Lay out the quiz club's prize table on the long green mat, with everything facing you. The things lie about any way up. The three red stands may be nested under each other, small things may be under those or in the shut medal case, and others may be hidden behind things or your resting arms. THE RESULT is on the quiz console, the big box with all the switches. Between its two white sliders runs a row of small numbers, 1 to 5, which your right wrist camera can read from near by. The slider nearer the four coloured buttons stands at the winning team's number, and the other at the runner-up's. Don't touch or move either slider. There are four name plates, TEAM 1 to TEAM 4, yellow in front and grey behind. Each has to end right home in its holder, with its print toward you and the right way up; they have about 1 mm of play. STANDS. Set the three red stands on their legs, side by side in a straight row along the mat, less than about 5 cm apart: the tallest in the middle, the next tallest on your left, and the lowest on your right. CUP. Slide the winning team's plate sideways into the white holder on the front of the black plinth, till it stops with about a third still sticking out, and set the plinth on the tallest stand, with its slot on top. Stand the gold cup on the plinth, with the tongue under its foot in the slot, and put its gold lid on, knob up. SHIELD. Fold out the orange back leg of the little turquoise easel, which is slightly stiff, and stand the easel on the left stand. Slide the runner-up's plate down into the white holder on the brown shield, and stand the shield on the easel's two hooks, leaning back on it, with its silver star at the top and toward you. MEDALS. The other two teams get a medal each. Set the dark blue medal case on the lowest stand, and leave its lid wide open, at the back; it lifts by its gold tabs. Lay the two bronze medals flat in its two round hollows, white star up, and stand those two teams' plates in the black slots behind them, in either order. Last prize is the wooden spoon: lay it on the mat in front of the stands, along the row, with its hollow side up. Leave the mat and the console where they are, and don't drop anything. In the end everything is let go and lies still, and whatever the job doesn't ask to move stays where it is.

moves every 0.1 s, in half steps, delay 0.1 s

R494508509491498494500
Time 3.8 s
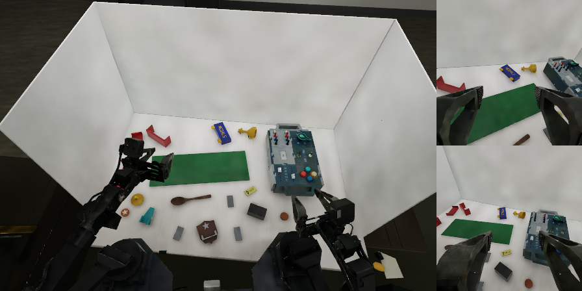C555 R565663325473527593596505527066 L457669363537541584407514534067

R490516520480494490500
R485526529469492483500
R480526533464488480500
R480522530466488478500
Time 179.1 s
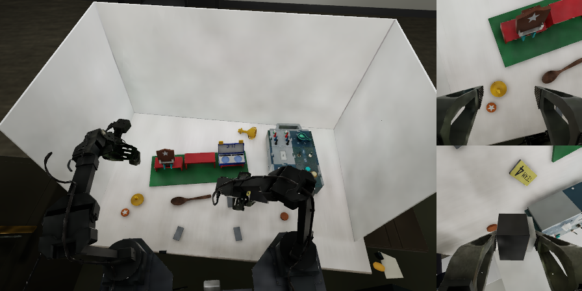C555 R542739357564574521519459589051 L419703373517597518404513524067

R453462544545484486490 L578512513474514467500
R448460540545482490490 L579508510476514465500
R445460540545482493490 L579504510477514467500
R440456536545482496490 L577500509477516467500
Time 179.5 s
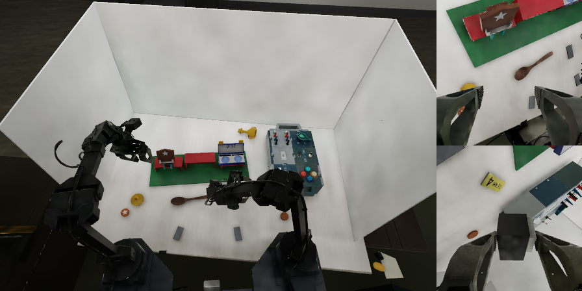C555 R536734364567560544506437577051 L432706375537593500410536526067

R434454533544482499490 L576498507477516467500
R428454528544480502490 L576494507478516464500
R427454523545480503490 L572492505478516464500
R423454518546478508490 L570490506479518463500
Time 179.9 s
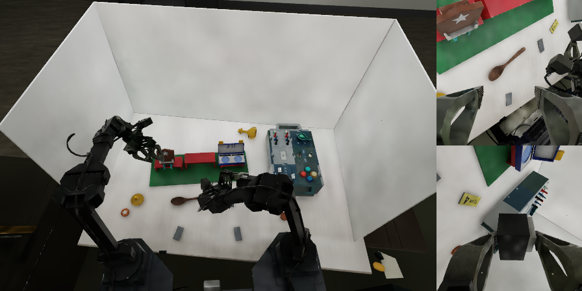C555 R527729369563544564497419559051 L443708377554583483422556526067

R420452514546476510490 L569488505479518463500
R418452505544476512490 L567486502480518465500
R418450502543476513490 L564484501482518463500
R415450497542476516490 L564482501482518463500
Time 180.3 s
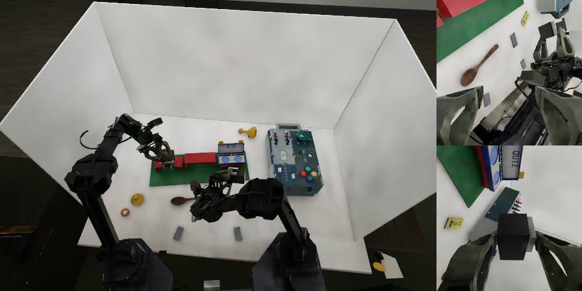C555 R515723370552528581494407536051 L454708378567566467437575522067

R414452493540476520490 L561480501484518462500
R413452486539474521490 L557480499484518462500
R413450481539472521490 L556478497482518461500
R417450478537472522490 L552480495484518462500
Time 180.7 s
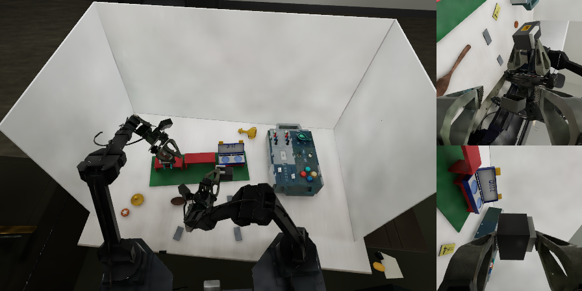C555 R502717369537513592498401515051 L463707378575546453456589516067

R426454476533476523490 L548480493488516464500
R441460479525482519490 L540480492491512472500
R454466482518486517490 L537482486497510480500
R461470485515488516490 L534488482499508486500
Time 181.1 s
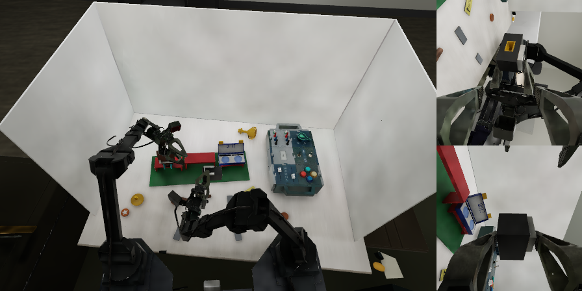C555 R492713366524501597506400499051 L470707377578527444473596510067

R466472486514488515490 L533488480501506489500
R470472488513490513490 L530490480500504490500
R473476488511492511490 L525492481500504493500
R477476490510494513490 L522490483500502493500
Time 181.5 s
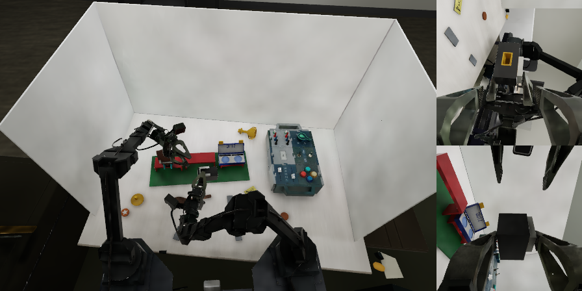C555 R488711364519496598510401494051 L474707375578524442478597510067

R477476490509494511490 L522488483500502493500
R477474490509494511490 L521488484501504492500
R476476488509492511490 L521488484501504492500
R481480492509494511490 L517490487500504493500
